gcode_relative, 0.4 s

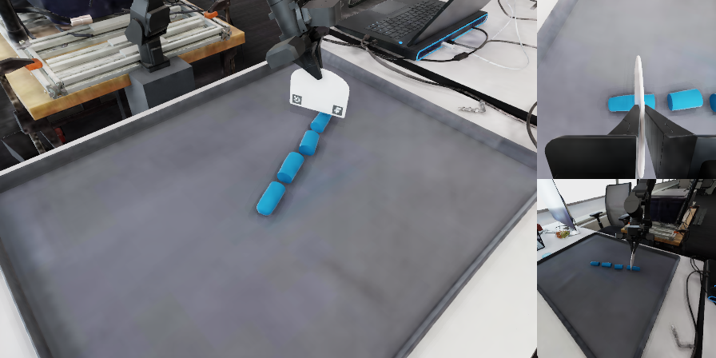R 437 130 113, 51 20 -84, 37 -93 1, 1. Camera 842 -363 466, -52 47 -71, 66 75 1

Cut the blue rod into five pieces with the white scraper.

G91 G1 X-1.5 Y2.1 Z-20.4 A-1.8 B-0.9 C1.5 S0.0
